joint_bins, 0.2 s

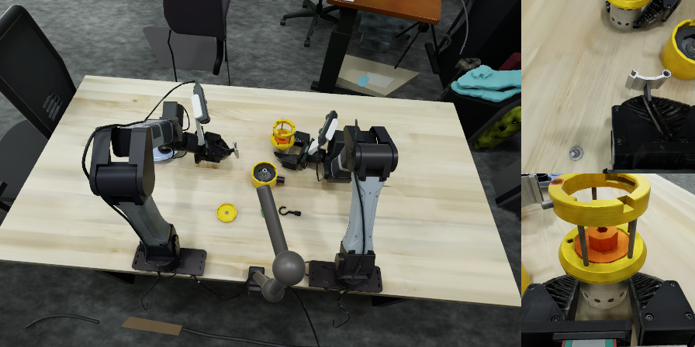R joints 4 132 50 59 -64 -21, 421 -45 25, 34 93 -17, 94 -34 0, 56. L joints 5 98 53 -26 53 67, 347 127 79, 26 -77 -58, -95 -32 0, 4. Camera -170 -8 846, 50 3 -87, 9 -100 2

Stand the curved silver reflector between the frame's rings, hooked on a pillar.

128 128 128 128 128 128 41 113 141 152 112 128 134 0
